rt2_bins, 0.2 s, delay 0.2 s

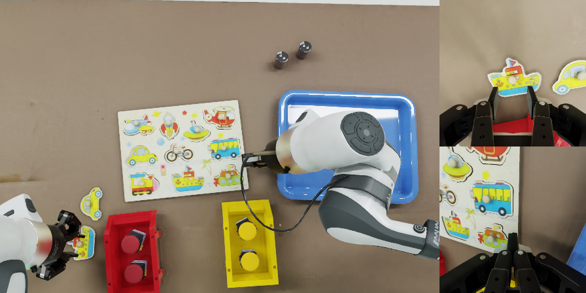R 500 -88 44, -4 42 -91, 11 -90 -42, 2. L 314 309 45, -14 -11 -98, 96 -28 -10, 39. Camera 423 -11 867, 14 0 -99, 0 -100 1

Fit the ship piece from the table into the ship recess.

0 128 128 128 128 128 128 252 128 128 128 128 128 127 141
